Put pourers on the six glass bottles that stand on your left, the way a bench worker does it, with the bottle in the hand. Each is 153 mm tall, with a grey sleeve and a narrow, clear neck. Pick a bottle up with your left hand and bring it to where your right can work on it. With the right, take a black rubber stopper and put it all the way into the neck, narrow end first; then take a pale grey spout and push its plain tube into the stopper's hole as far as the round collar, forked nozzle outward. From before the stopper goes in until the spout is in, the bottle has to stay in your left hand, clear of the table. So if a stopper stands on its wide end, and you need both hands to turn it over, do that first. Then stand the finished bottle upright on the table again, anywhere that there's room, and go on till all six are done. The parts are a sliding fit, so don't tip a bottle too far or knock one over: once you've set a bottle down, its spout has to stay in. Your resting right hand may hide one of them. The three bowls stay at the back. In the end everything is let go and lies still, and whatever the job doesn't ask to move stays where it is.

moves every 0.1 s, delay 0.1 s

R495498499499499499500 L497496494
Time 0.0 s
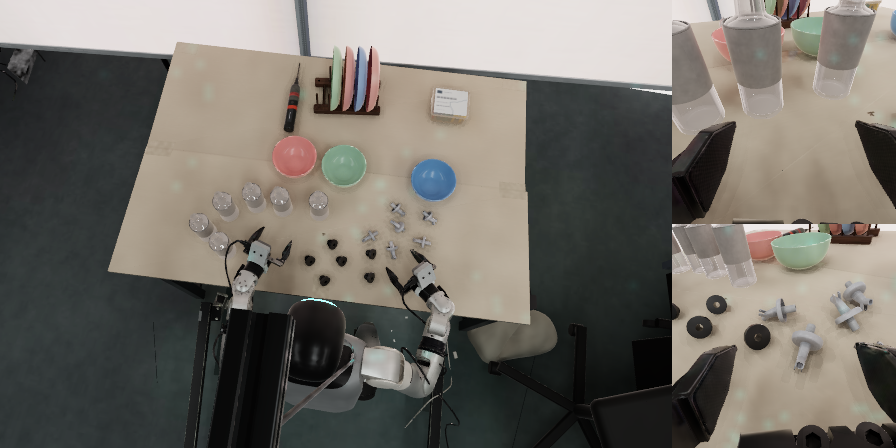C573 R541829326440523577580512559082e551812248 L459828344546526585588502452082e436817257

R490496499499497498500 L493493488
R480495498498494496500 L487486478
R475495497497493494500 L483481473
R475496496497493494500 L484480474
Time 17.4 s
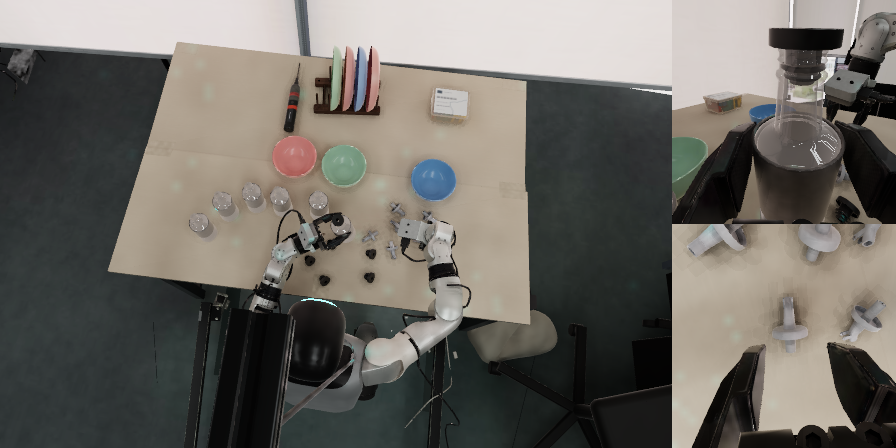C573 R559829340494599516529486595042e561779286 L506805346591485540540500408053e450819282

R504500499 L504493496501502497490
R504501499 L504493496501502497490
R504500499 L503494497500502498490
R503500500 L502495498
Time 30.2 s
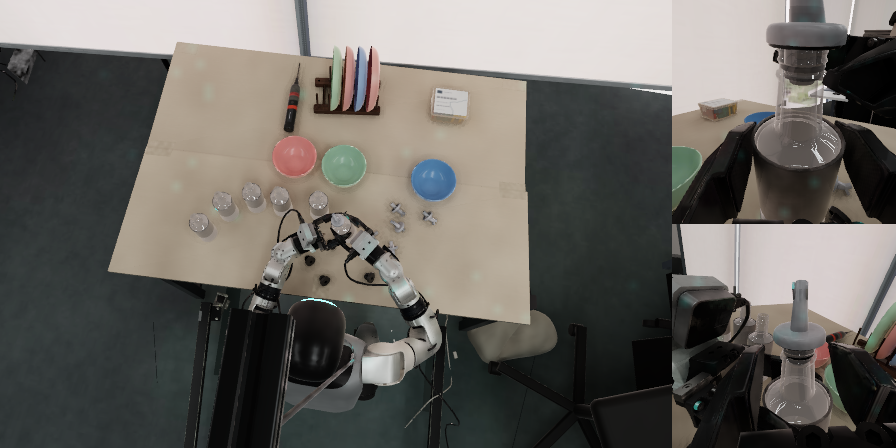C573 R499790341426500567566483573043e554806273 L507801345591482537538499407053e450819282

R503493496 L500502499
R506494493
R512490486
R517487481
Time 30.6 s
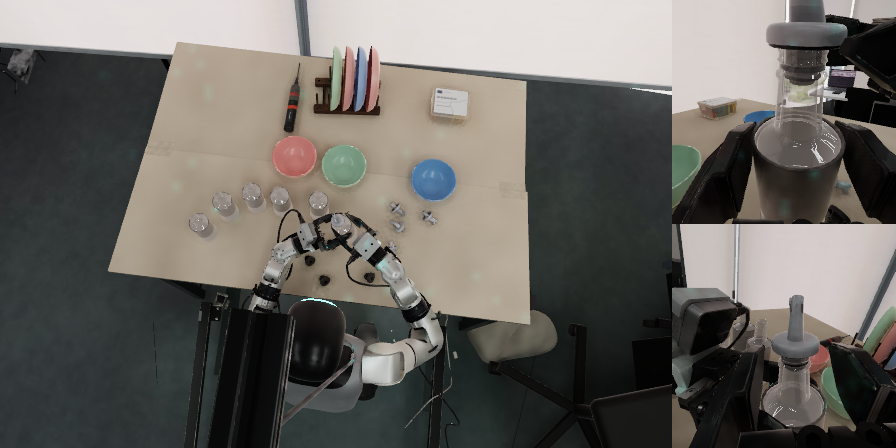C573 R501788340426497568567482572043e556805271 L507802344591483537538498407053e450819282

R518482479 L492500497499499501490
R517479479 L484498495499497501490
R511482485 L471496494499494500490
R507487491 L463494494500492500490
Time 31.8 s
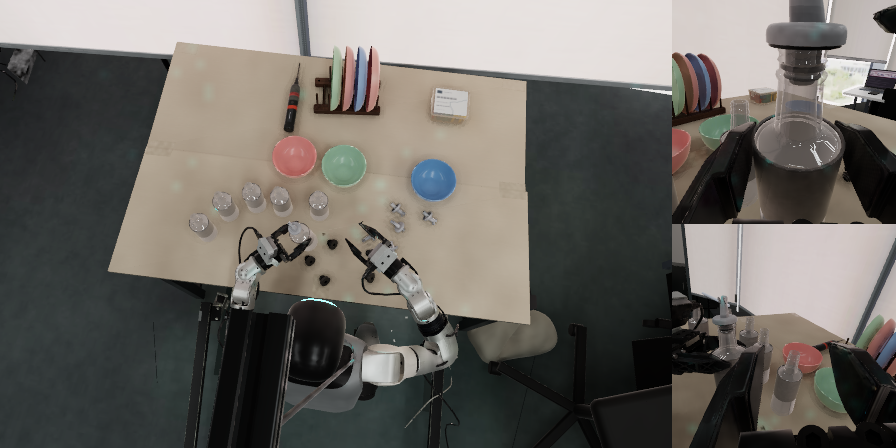C573 R508778331426497567566482573043e562801265 L478802340580486559559495419053e438819266

R501502501 L467501500500490501490
L466500500501489501490
L462502499500488501490
L455504498499485502490
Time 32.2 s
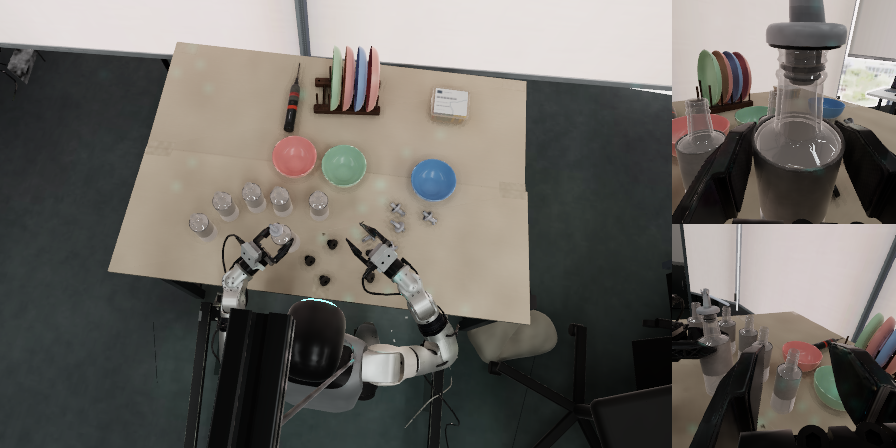C573 R508779331426497567567482572043e562800265 L466803339571488569569494428053e436818260

L467502499500489501490
L466503498500489501490
L461504497499487501490
L453507496498484502490
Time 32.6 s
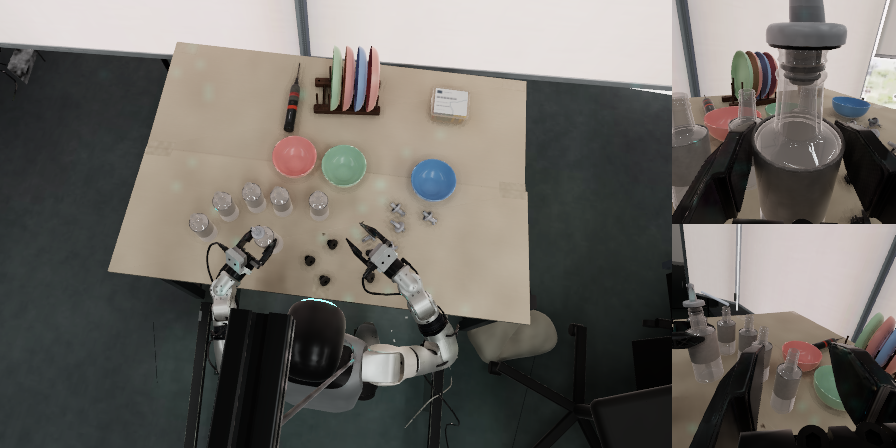C573 R508779331426497567567483572043e562800265 L454804338562489578578495438053e435817256

L464505498498488502490
L464505497499488501490
L460506496498487501490
L452507494498484502490
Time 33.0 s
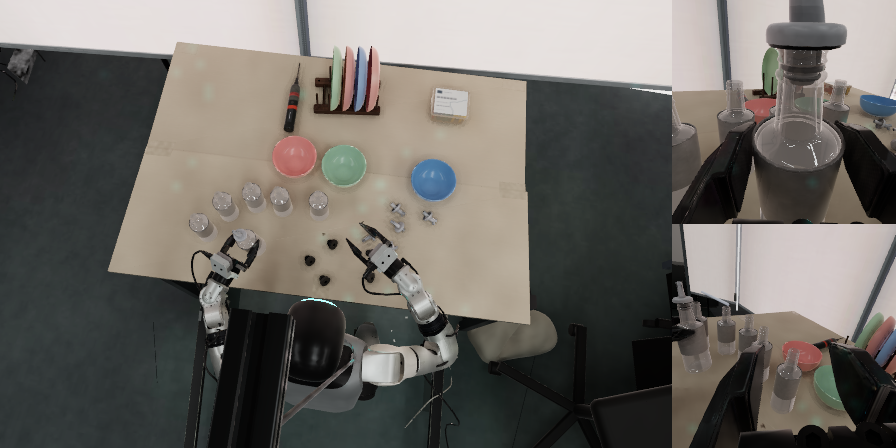C573 R508779331426497567567483572043e562800265 L442805337550490586586494450053e435816252

L464505495498488502490
L463504494498488502490
L459505493498486502490
Re503496499 L451506492498484502490
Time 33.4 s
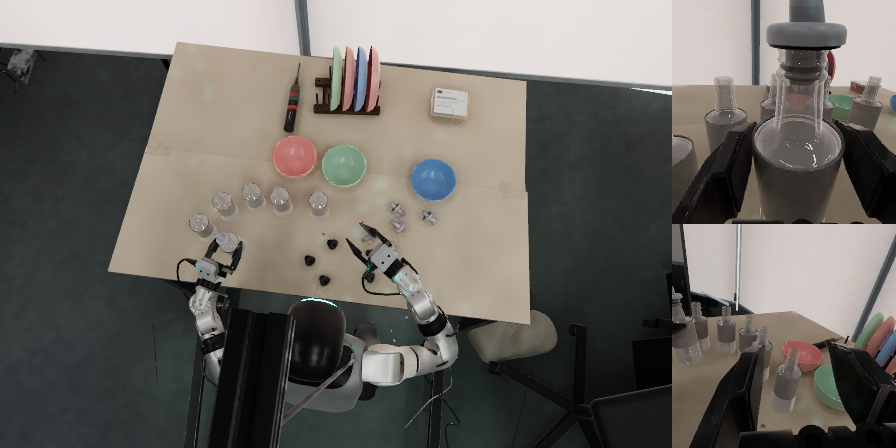C573 R508779331426497567567483572043e562800265 L430807336538493592592494462053e434815250

Re503495499 L463504494498487502490
L462504494498487502490
L459504493498486502490
L451505492497484502490
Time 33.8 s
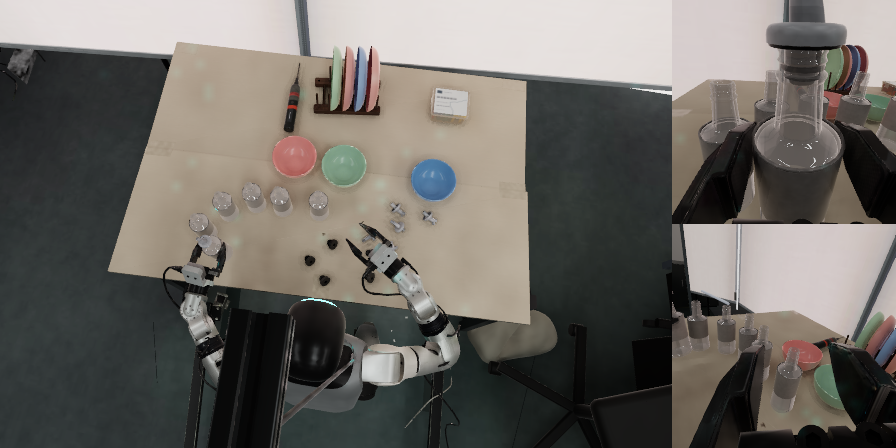C573 R508779331426498567567483572043e563799264 L418808334524494597597494476053e434814249

L463503493498488503490
L463502494498488503490
L458502495498486503490
L450503495497483503490
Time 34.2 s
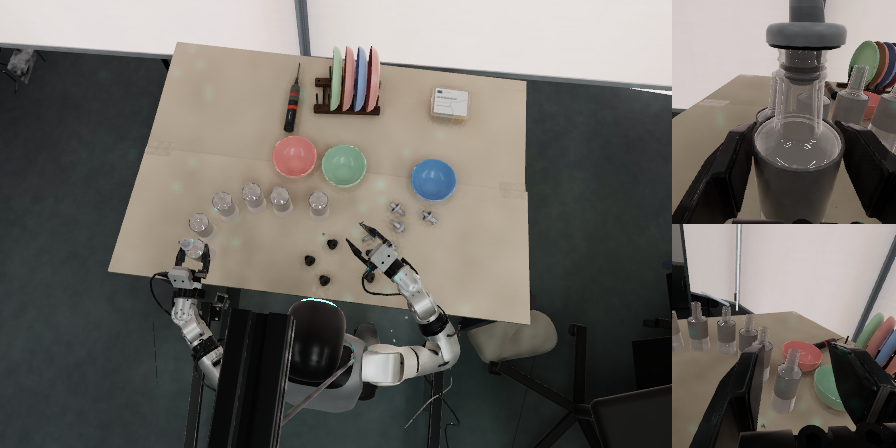C573 R508779331426497567567483572043e563799264 L406810333510496599599494490053e433814250

L464502495498487503490
L464502499498487503490
L460502503497486504490
L453503505496483503490
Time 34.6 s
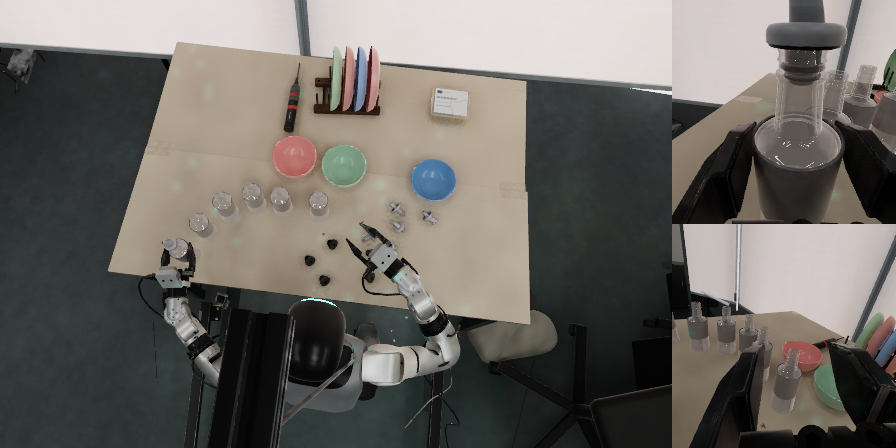C573 R508779331426497567567483572043e563799264 L395811333496498600600495504053e431813253

L456504511496484503490
L460504519497485503490
L464504522497486503490
L475505512496490503490
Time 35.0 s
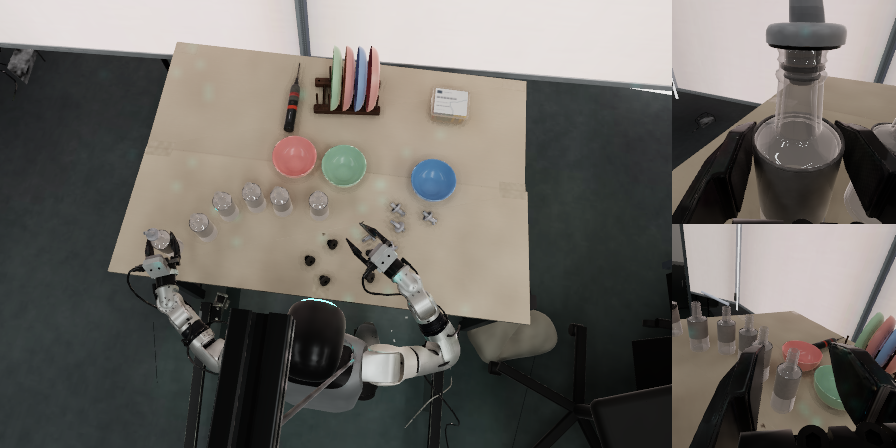C573 R508779331426497567567483572043e563799264 L382812340479500598598496521053e427813262

L481506510496492503490
L485504512497494503490
L485501515499495503490
L486502511498495503490
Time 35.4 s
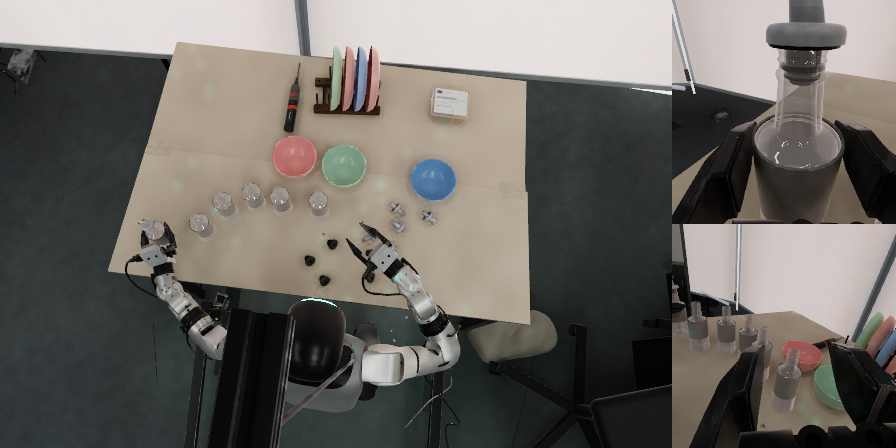C573 R508779331426497567567483572043e563799264 L377814346471502596596497529053e426812269

L489502507498496503490
L491503504498497504490
L492503502499498504490
L493503501499498503490
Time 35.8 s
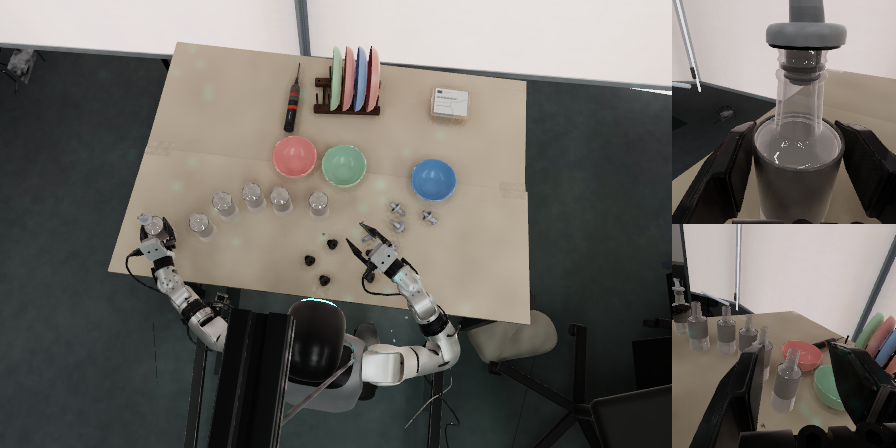C573 R508779331426497567567483572043e563799264 L375817349468503595595498532053e426811274

L494503500499498503490
L494502500499499503490
L494504499499499503490
L495504498
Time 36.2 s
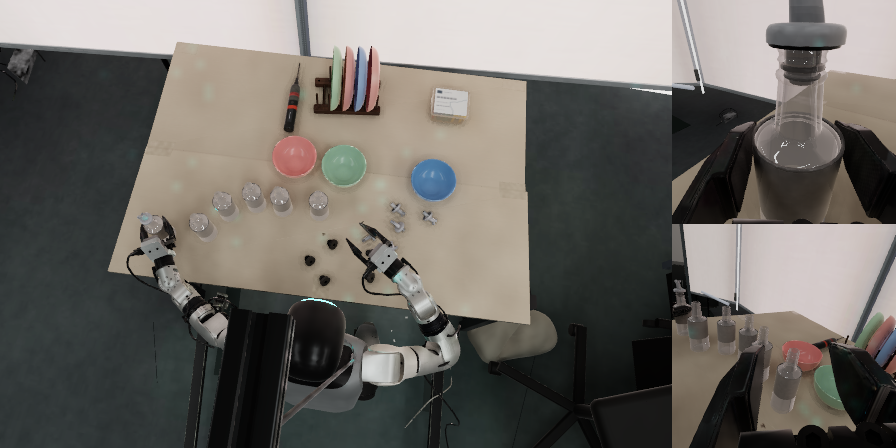C573 R508779331426497567567483572043e563799264 L375818350466501594594498534053e426810276

L496504497497500502490
L496504497497500501490
L496504497497500501490
L496504497497499501490
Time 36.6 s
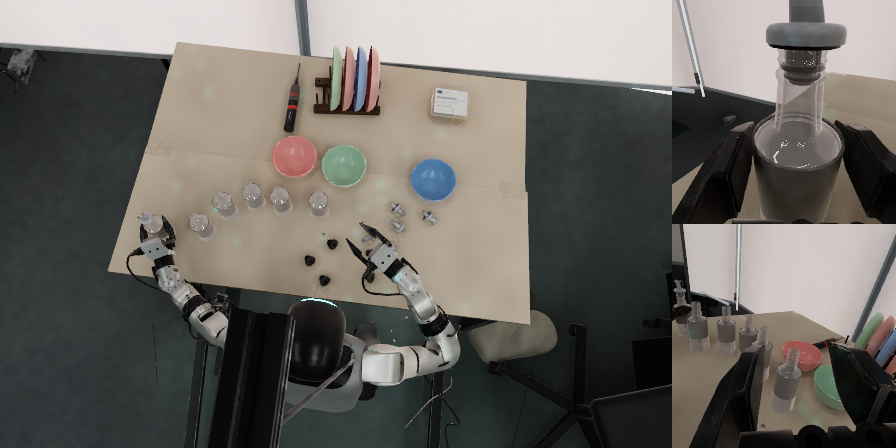C573 R508779331426497567567483572043e563799264 L375817350467500594594499533053e426810277

L496504497497499500490
L496503497
L497503498
L498503498
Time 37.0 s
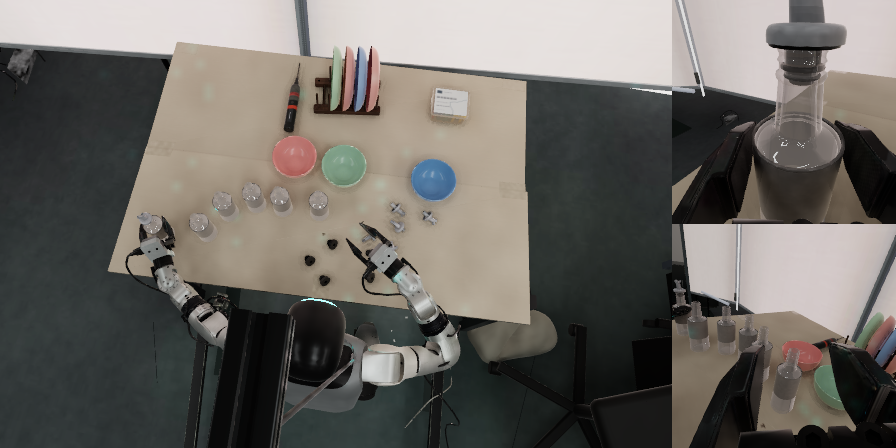C573 R508779331426497567567483572043e563799264 L374818350467501594594500533053e426809277

L499503498
L499502499
L500502499
L500502499
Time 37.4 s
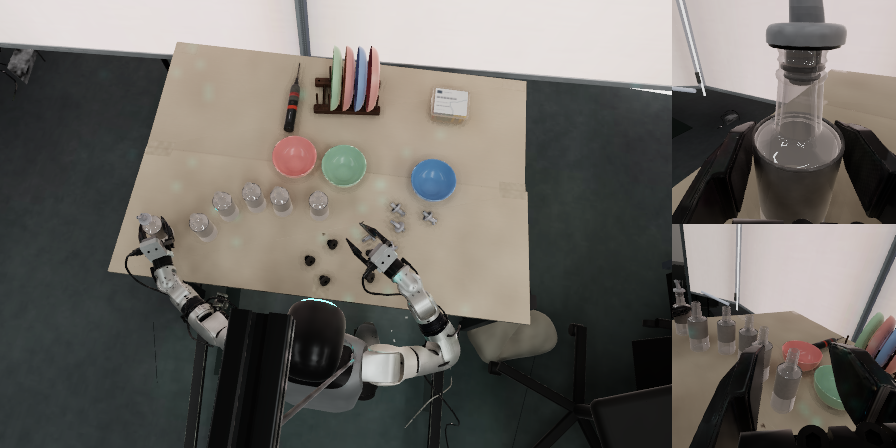C573 R508779331426497567567483572043e563799264 L374818350467501594594501533053e425809277

L500502500
L500502500
hold
hold
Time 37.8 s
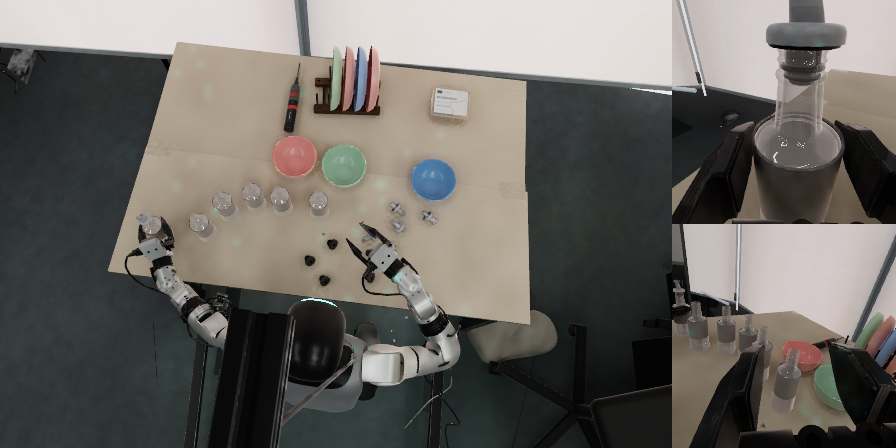C573 R508779331426497567567483572043e563799264 L374818349467501594594501533053e425809277

hold
R499506501499499499500 L500502500499500500526
R498512501498499498500 L501502500499500500526
R496524503496498496500 L503496495501500501517
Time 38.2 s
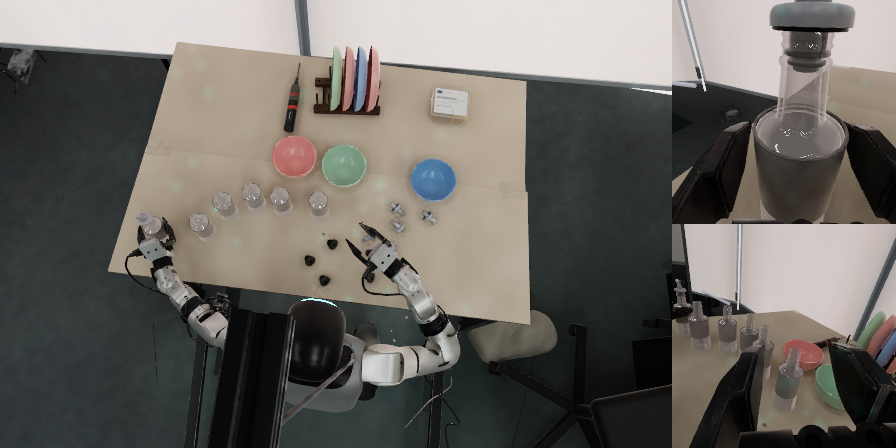C573 R508780331426498567566483573043e563800264 L373820349466504594594500534068e426810276

R494533504494498494500 L505490491503501502500
R492539505493497493500 L510489480503501502500
R491542505493497493500 L512487472503501501500
R494530504495498495500 L510485480504501501500
